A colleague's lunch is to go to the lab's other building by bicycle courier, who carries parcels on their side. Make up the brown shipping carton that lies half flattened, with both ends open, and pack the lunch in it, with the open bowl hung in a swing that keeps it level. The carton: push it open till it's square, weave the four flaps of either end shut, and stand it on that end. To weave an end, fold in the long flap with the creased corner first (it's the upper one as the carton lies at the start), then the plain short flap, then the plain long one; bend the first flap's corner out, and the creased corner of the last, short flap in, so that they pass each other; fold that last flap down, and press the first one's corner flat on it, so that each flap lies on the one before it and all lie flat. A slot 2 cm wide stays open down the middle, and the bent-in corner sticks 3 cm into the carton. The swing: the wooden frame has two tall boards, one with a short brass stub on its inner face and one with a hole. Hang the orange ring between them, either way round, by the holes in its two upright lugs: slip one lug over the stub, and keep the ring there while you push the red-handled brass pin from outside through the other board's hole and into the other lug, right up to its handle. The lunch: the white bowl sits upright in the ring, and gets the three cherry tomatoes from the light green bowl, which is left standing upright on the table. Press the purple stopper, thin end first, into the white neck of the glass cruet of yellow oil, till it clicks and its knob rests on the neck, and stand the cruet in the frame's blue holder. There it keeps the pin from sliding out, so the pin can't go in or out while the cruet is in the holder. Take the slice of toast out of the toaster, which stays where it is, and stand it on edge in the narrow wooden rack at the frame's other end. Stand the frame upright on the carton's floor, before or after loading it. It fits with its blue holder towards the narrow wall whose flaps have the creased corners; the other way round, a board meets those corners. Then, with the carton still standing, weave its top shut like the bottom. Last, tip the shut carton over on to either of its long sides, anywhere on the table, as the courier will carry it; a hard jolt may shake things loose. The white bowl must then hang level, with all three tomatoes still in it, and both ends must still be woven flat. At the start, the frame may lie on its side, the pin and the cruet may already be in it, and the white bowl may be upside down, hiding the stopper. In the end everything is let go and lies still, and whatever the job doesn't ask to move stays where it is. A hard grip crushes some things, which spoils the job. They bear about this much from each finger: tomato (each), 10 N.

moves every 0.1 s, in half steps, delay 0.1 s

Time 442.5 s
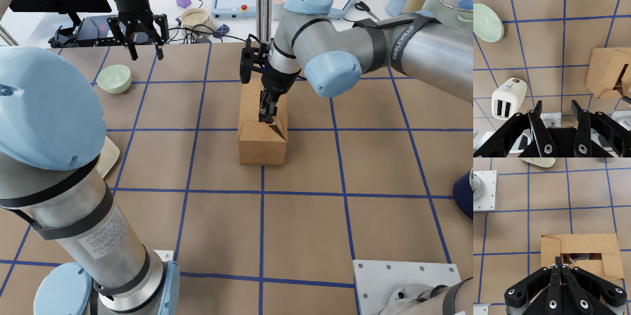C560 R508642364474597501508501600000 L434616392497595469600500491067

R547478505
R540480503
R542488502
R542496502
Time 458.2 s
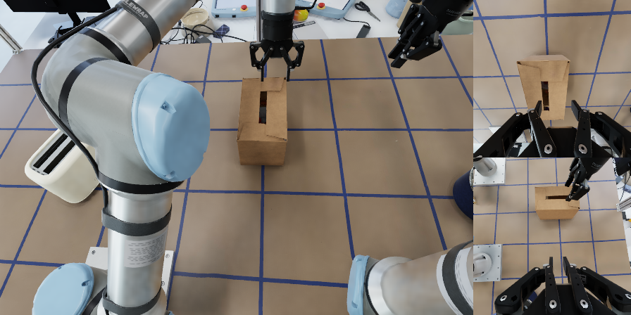C560 R582610372474597502508501600026 L518640391498595469600500492067

L504502501
hold
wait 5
L501510496
L502522493
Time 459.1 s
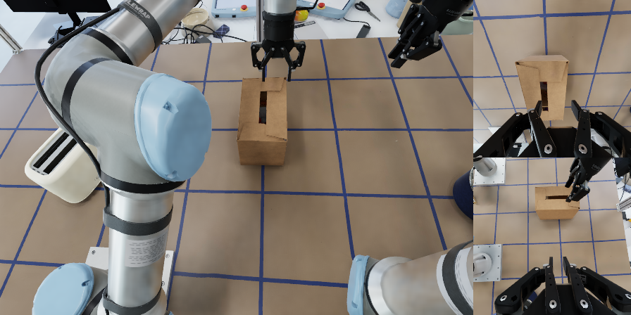C560 R581611372474597502508501600026 L519640391498595469600500492067

L503534491
L503540489
L503542489
L503534491
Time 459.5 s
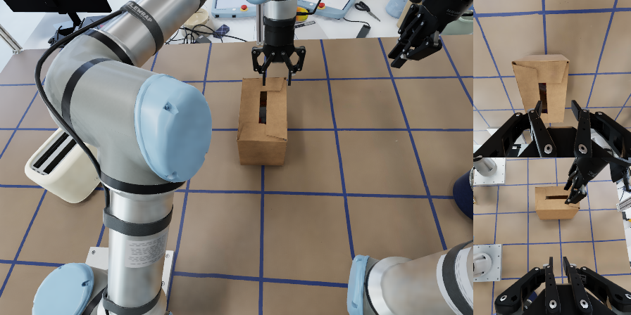C560 R581611372474597502508501600026 L519645390497595469600500492067

L503534491
L502532491
L501532489
L501532489
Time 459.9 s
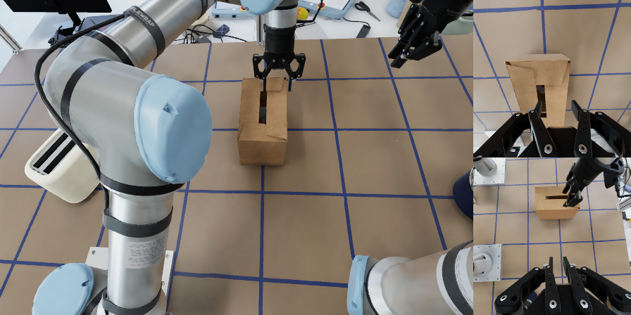C560 R581611372474597502508501600026 L520649389497595469600500492067

L501530489
L500522494
L500520494
L500518494
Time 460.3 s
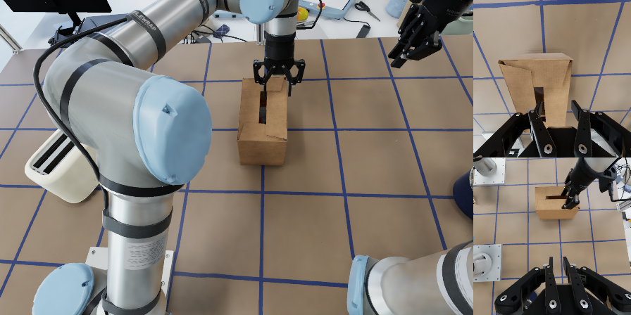C560 R581610372474597502508501600026 L520653388497595469600500492067

L500518494
L500518494
L498516494
L498514494
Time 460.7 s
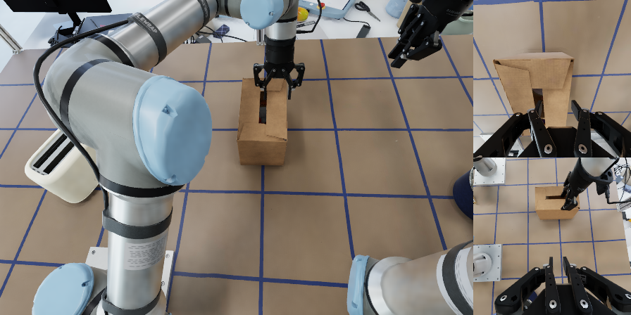C560 R581610372474597502508501600026 L520655387497595469600500492067

L498512494
L498510494
L499510496
L499508496
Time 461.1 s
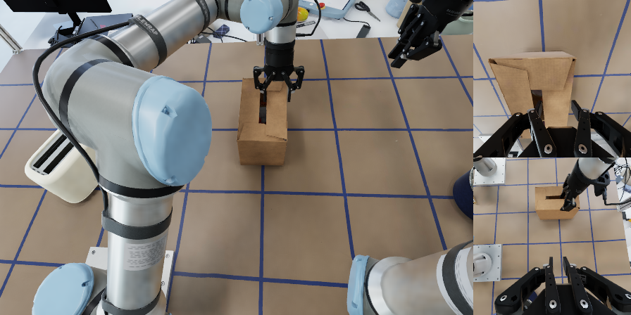C560 R581610372474597502508501600026 L520657387497595469600500492067

L499508496
L499506496
L499506496
L499506496
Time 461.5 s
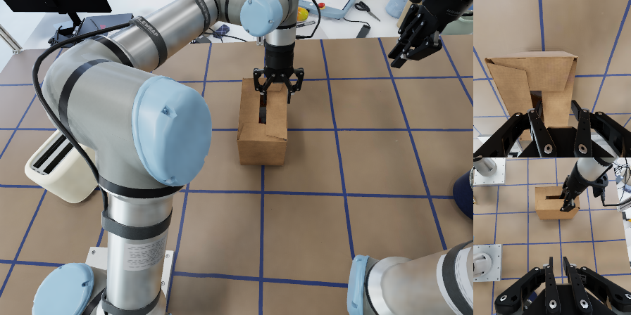C560 R581610372474597502508501600026 L520658386497595469600500492067

L499506498
L499506498
L499504498
L499506498
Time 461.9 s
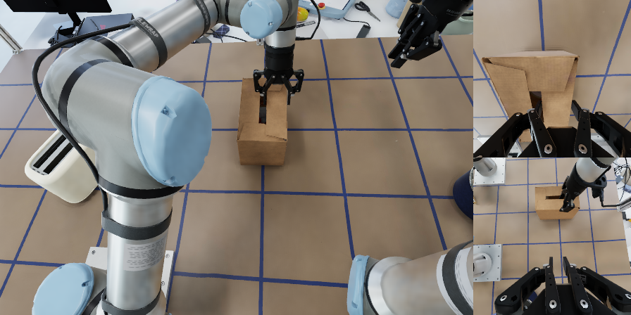C560 R581610372474597502508501600026 L520659386497595469600500492067

L499506496
L499506496
L499506496
L499504498
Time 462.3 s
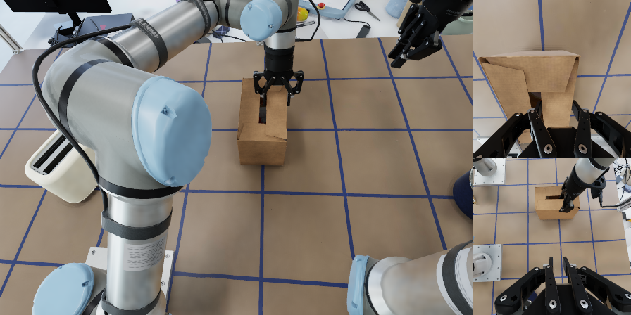C560 R581610372474597502508501600026 L519660386497595469600500492067

L499500498500500500460
L499500498500500500460
L500498500500500500460
hold
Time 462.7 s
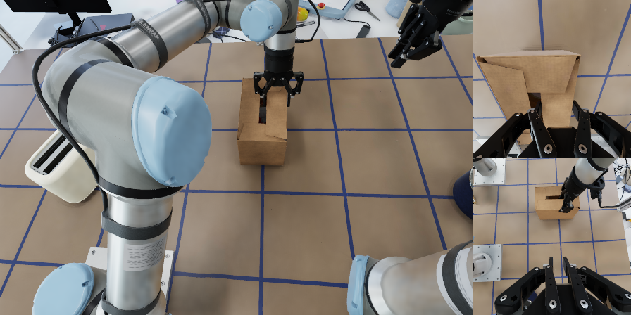C560 R581610372474597502508501600026 L520661385497595469600500492061

L500498500500500500460
L500498500500500500460
L500498500500500500460
hold
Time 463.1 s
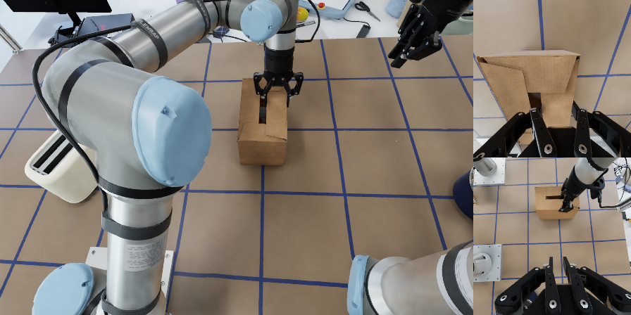C560 R581610372474597502508501600026 L520660385498595469600500492061

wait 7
L492492500500500492490
L484484501498500486490
L482484501497500484490
L473482502498500480490
L469480501498500478490
L465480502498500473490
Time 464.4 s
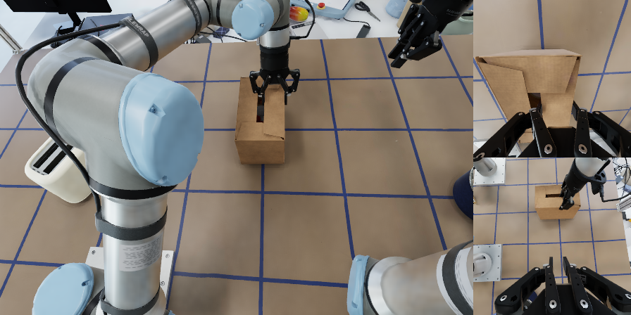C560 R581610372474597502508501600026 L517658386505595468599492492061

L465480502498500473490
L461480503498500471490
L461480501498500471490
L459480502497500470490
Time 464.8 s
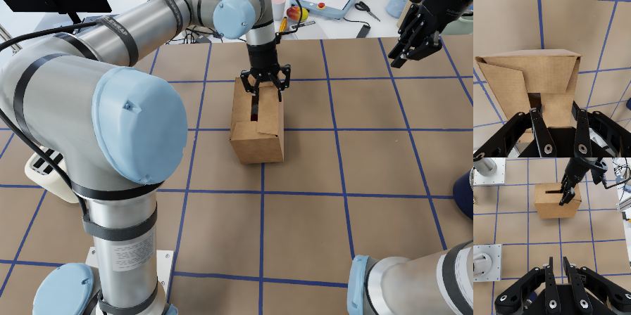C560 R581610372474597502508501600026 L513655386516593468598481492061

L459482502498500471490
L459484502498500471490
L457486502497500470490
L457486502497500470490
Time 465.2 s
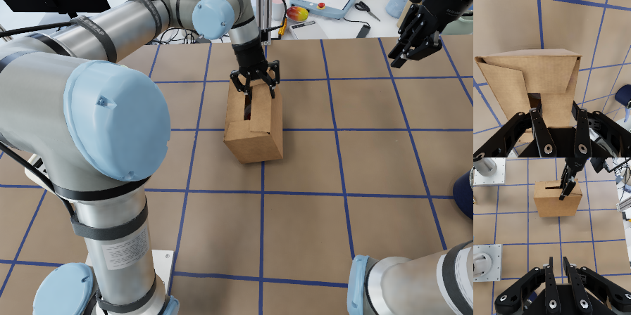C560 R581610372474597502508501600026 L508653386527590467595469492061

L459488502498500471490
L457488502498500471490
L457490502498500471490
L455490503497498470490
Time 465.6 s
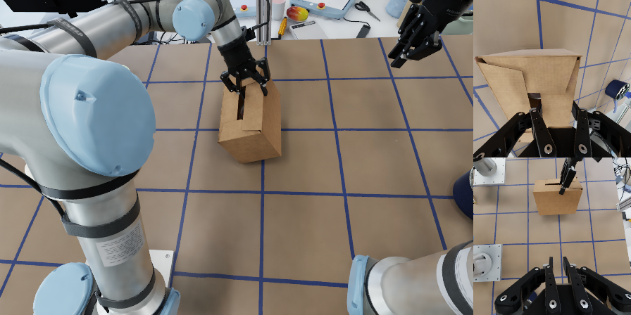C560 R581610372474597502508501600026 L503651387538586466590458492061

L457492502496498472490
L457494502495498470490
L454496501495500470490
L454496501497500470490
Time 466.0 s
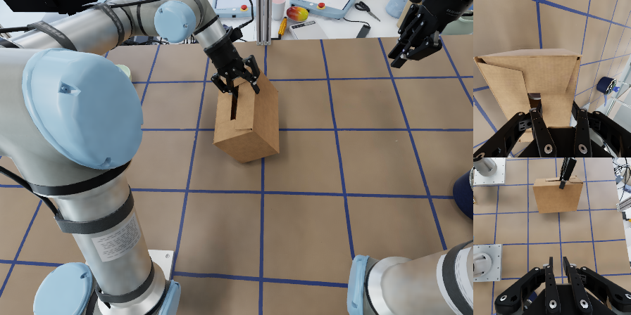C560 R581610372474597502508501600026 L498650387548581465584447493061

L457498502498500471490
L457500502498500471490
L455502503497500470490
L454502501497500470490
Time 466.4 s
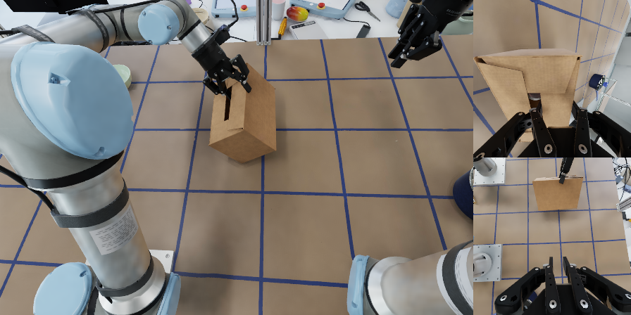C560 R581610372474597502508501600026 L493650388557574464577437494061

L457504502497500470490
L456506501497500470490
L455508503495500470490
L454510501495498470490
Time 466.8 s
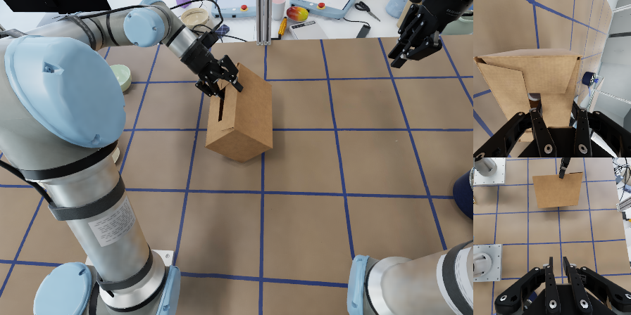C560 R581610372474597502508501600026 L488650388566566464569428494061

L457510502496498472490
L457512502495498470490
L457514502497500470490
L457516502497500470490
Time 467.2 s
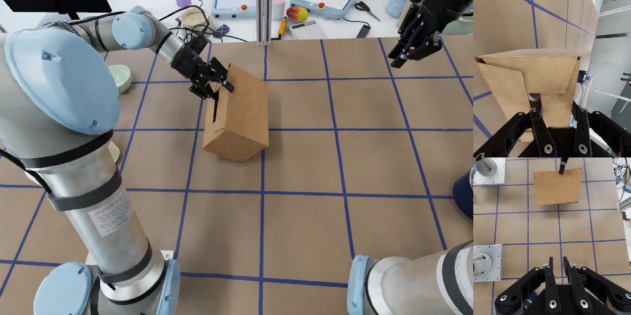C560 R581610372474597502508501600026 L482650389574557463560420495061

L459516502497500470490
L459518502495500470490
L459520502495498470490
L457520502497498470490
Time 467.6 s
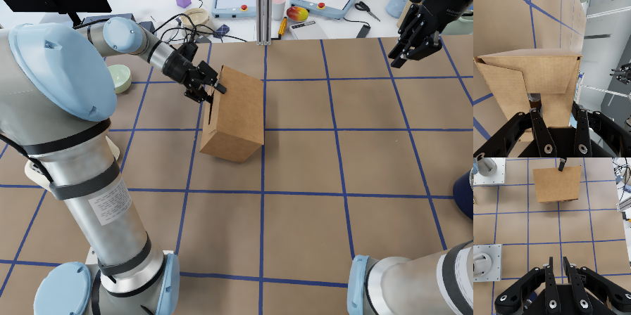C560 R581610372474597502508501600026 L477652389580547462549413496061

L459520504498498471490
L459522504497498470490
L459524504497500470490
L459526504497500470490
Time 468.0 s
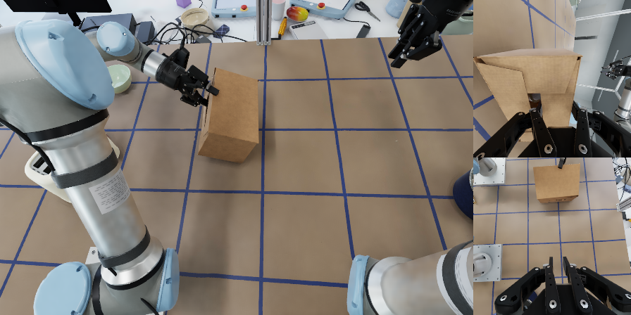C560 R581610372474597502508501600026 L472655389585536462538408497061

L461524503496500472490
L465526502496500472490
L467524501496500474490
L471524502497500476490
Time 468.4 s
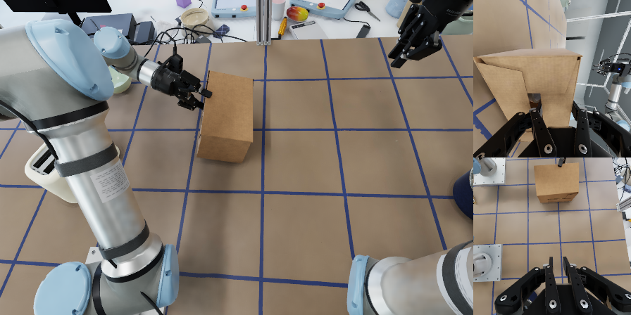C560 R581610372474597502508501600026 L468657389589526462527404498061

L473522502498498478490
L475522501498498480490
L478520502497498482490
L484516501498500486490
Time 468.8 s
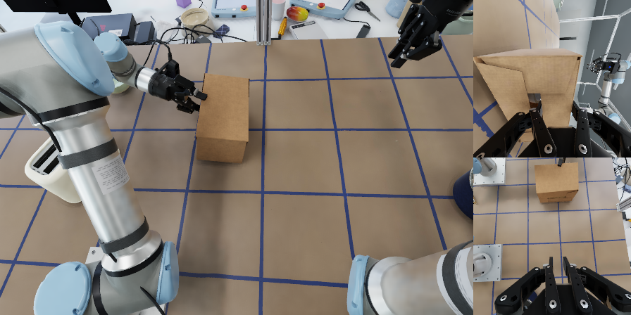C560 R581610372474597502508501600026 L465660390591517462518402498061

L485514500498500488490
L487514500498500488490
L487514500498500488490
L487514500498500488490
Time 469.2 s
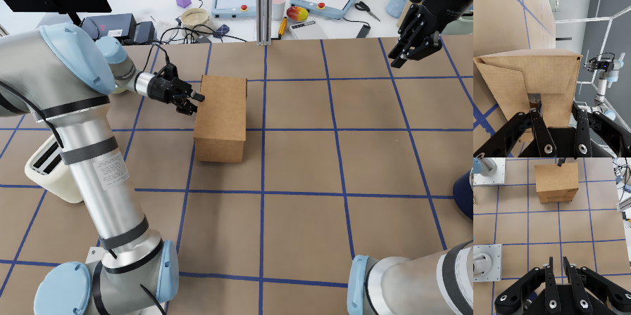C560 R581610372474597502508501600026 L463661390592512462513401499061

L487514500497500489490
L487514500497500490490
L489512499497500490490
L489512499498500492490
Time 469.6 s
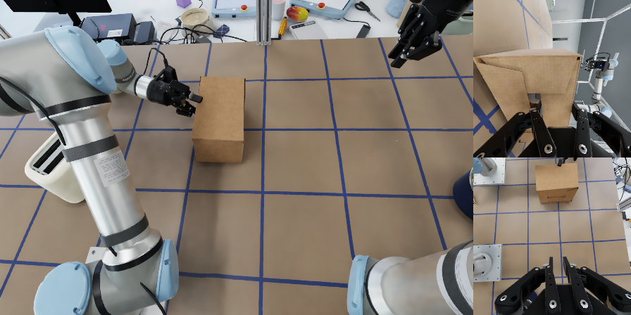C560 R581610372474597502508501600026 L462662390592508462508400499061

L491510498498500492490
L494508500
L494508500
L494508500498500494490
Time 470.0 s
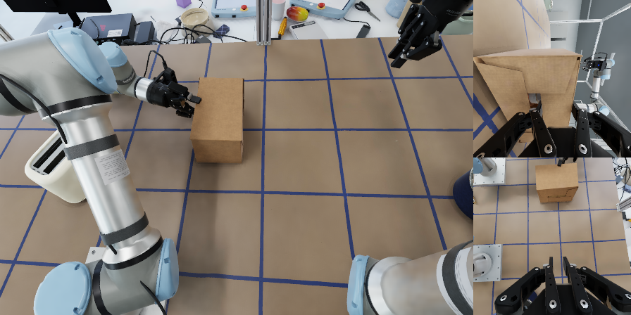C560 R581610372474597502508501600026 L461663390592506462506400500061

L494508500
L493508498
L493508498498500494490
L493510498
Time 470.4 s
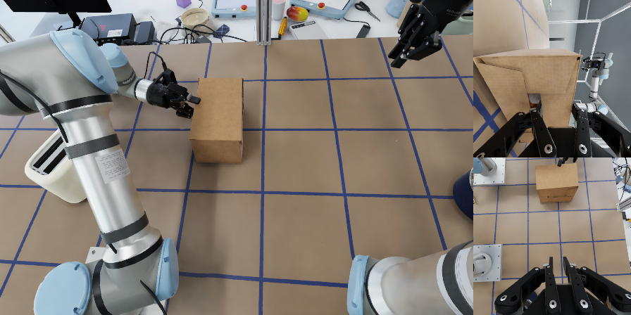C560 R581610372474597502508501600026 L461664390592504462504400500061

L493510498498500494490
L493510498498500494490
L493510498498500494490
L496508499
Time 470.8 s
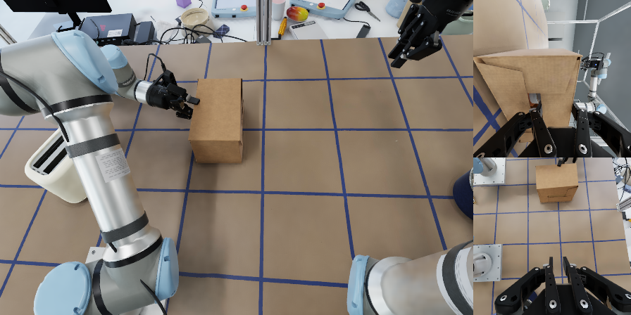C560 R581610372474597502508501600026 L460665390592502462502400500061

L496506499
L498506499
L498504499
L498504499
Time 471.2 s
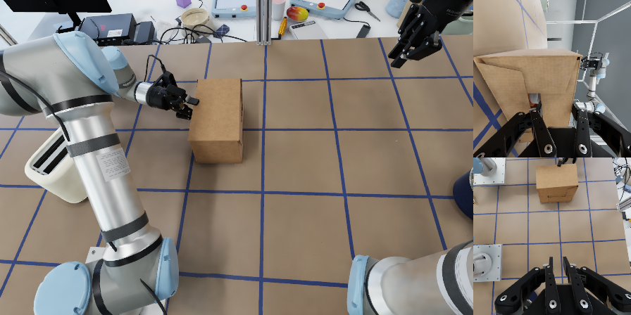C560 R581610372474597502508501600026 L460665390592501462501400500061

L498504499
hold
hold
hold
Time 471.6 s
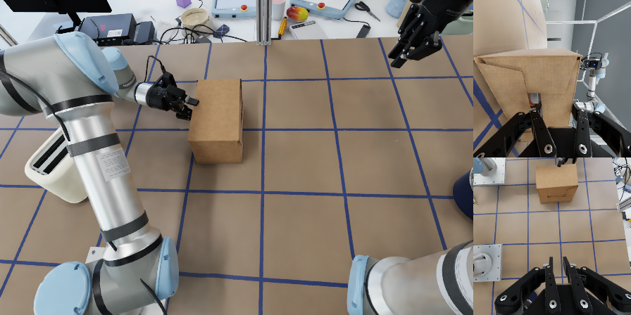C560 R581610372474597502508501600026 L459666390592500462500400501061

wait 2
L502500499502500499514
L502500499502500499509
L502500499502500499509
L502500499500500500509
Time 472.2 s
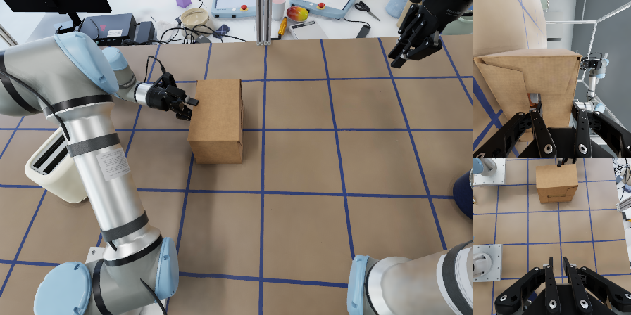C560 R581610372474597502508501600026 L459666390592500462500400500061

L502500499500500500509
hold
hold
hold
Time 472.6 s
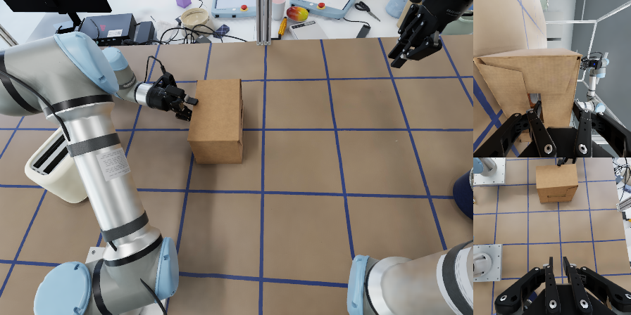C560 R582610372474597502508501600026 L460666390592500462500400500070

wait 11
L487500506
L476498509
L476498509
L470500511
L466502512
L461502516
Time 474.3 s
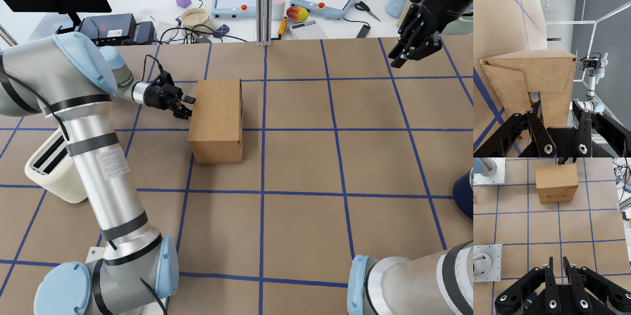C560 R581610372474597502508501600026 L456665391592500462500400500070

L461502516
L465504502499500504484
L469508486498502509484
L473510473498502515484
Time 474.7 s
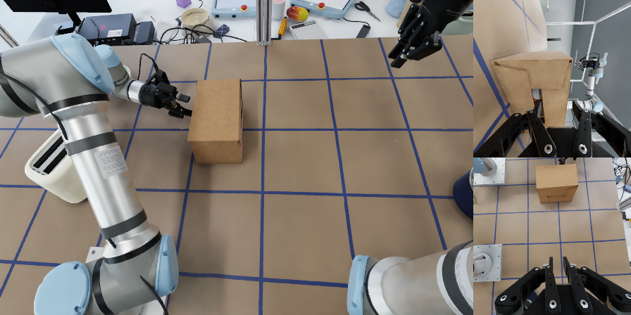C560 R581610372474597502508501600026 L452665393592501462501400500070

L476510463499502519490
L477510459500504521491
L482510455500504521482
L486510452500504521482
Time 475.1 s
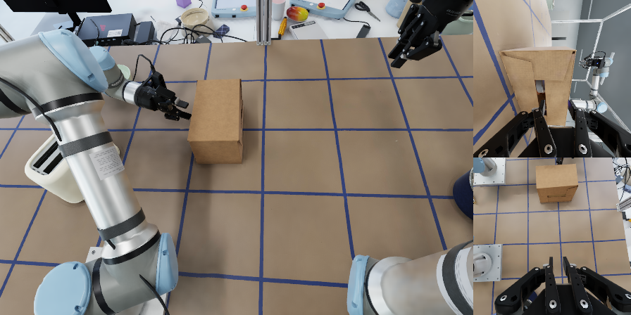C560 R581610372474597502508501600026 L449666388592508461509400500054

L488510452500502521482
L490510451500502521490
L491510450500502521489
L493510454499502519500
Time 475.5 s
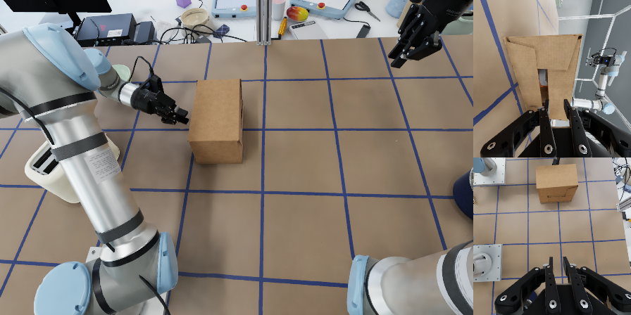C560 R581610372474597502508501600026 L448668383590516460518402500036

L493510454499502519482
L494510454499502519482
L494510452499504519482
L494510454499504519490
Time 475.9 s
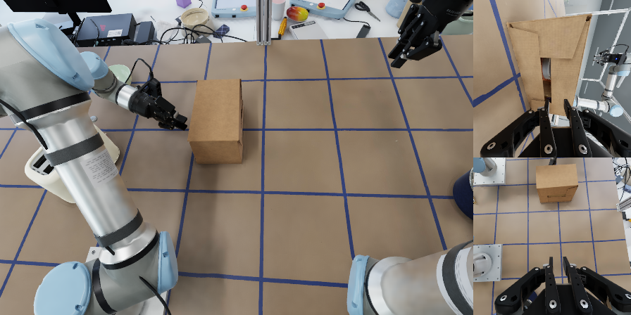C560 R581610372474597502508501600026 L447669377588523459525403500029

L493510456499504519490
L494510458499502517500
L494508464500502515500
L495506468500502515483
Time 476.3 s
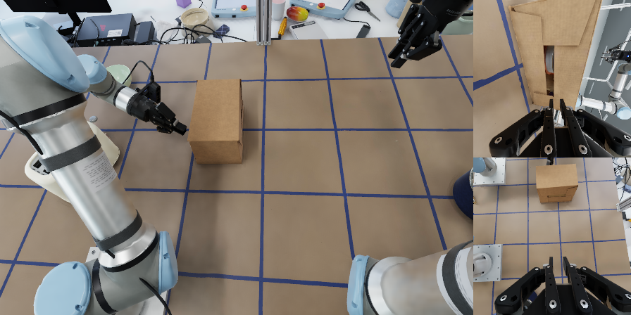C560 R581610372474597502508501600026 L446670372585530457533405499018

L495506470500502513483
L496506472500502513482
L496506474499502511490
L497506476499500511489
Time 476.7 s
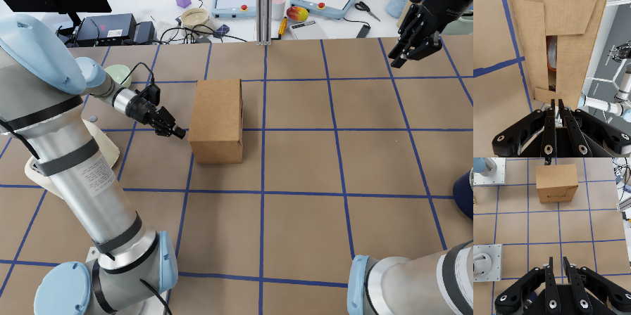C560 R581610372474597502508501600026 L446670369583534457537407499000

L496504478498500509500
L496504480500500508500
L497504482500500506500
L497504484500502506500
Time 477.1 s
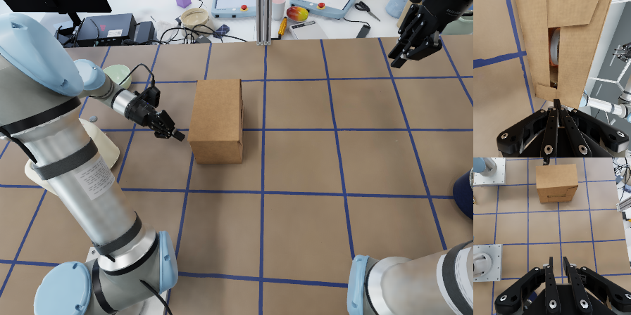C560 R581610372474597502508501600026 L446671366582537457541409499000

L498504486
L498504488499502504500
L498502488
L499502490499500504500
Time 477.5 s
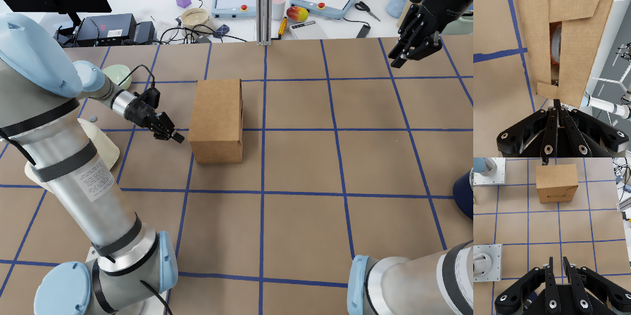C560 R581610372474597502508501600026 L445671365581539456543410499000

L499502490
L499502490499500504500
L499502490
L499502490499500504500
